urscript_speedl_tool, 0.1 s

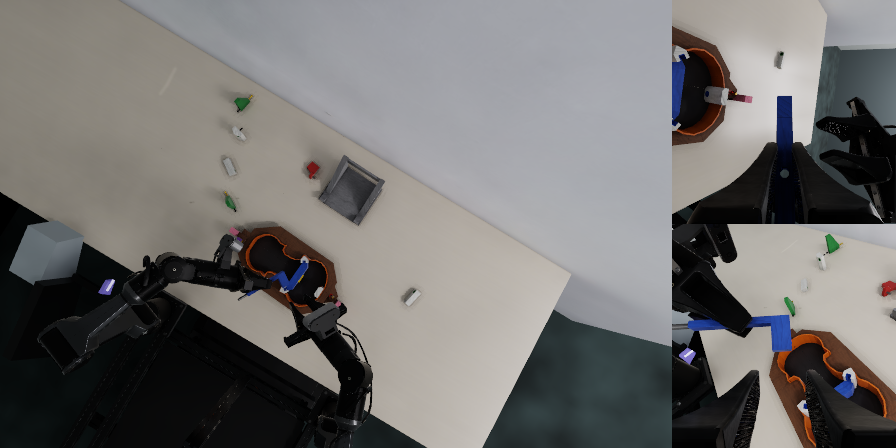R -92 1039 -106, -58 52 62, 81 40 43, 33. L -180 1043 -55, 83 53 -18, 50 -85 -16, 12. Camera 1314, -1 100 8, 100 1 0

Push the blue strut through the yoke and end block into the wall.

speedl(in_tool([0.034, 0.025, 0.004, -0.02, 0.04, 0.68]), a=5) # right
rq_move(170) # right
speedl(in_tool([0.082, -0.038, -0.013, 0.05, 0.03, -0.68]), a=5) # left
rq_move(255) # left
